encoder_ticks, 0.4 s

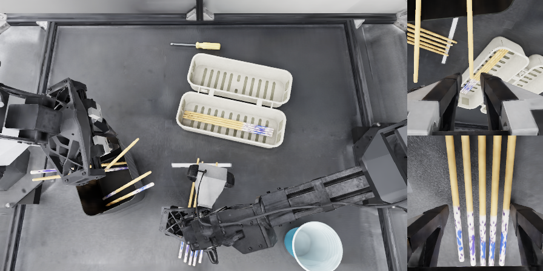R joints 17 34 -3 -5 53 121, -136 11 16, 2 11 -99, -17 -98 -11, 56. L joints -5 -21 29 9 64 156, 6 155 222, 10 -32 -94, 95 30 0, 16. Camera -123 -4 691, 28 0 -96, 0 -100 0
2245,2437,2009,1988,2655,3420,56,1993,1805,2383,2146,2773,3821,16

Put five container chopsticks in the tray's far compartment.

2228,2483,1937,2030,2740,3377,56,1993,1805,2383,2146,2773,3821,17
